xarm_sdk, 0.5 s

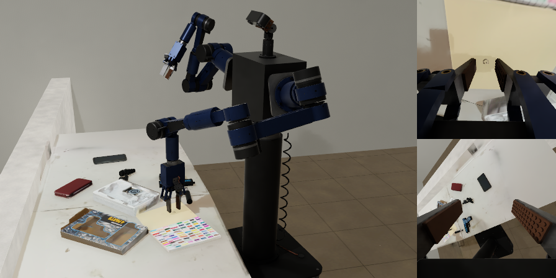R 252 -509 384, 55 8 -83, -51 -75 -41, 75. L 414 141 26, 1 0 -100, 97 25 1, 32. Base. Head -8 55. Camera 846 1597 853, -34 -87 -34, -93 37 0
right.set_servo_cartesian([251.7, -508.7, 384.1, -153.5, -22.2, -44.7])
right.set_gripper_position(850)
left.set_servo_cartesian([414.5, 141.0, 25.5, 179.6, 0.0, 104.6])
left.set_gripper_position(364)
base.move(0.0, 0.0, 0.0)
head.move(-7.9, 54.9)

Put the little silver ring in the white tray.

right.set_servo_cartesian([251.6, -508.8, 383.9, -153.6, -22.2, -44.8])
left.set_servo_cartesian([412.8, 140.5, 17.0, 179.7, -0.1, 104.7])
left.set_gripper_position(185)
head.move(-7.9, 54.8)
